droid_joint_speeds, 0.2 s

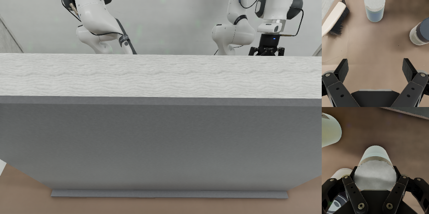R joints 12 15 8 -108 -2 123 11, 572 -186 87, -1 0 -100, 21 -98 0, 77. L joints -16 -61 16 -158 18 127 -8, 372 448 273, 47 0 -88, 0 -100 0, 88. Camera 1055 -30 879, -60 0 -80, -1 100 1

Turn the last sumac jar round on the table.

[0.09, 0.00, -0.10, 0.01, 0.03, 0.00, -0.01, 0.58, 0.00, 0.00, 0.00, 0.00, 0.00, 0.00, 0.00, 0.00]
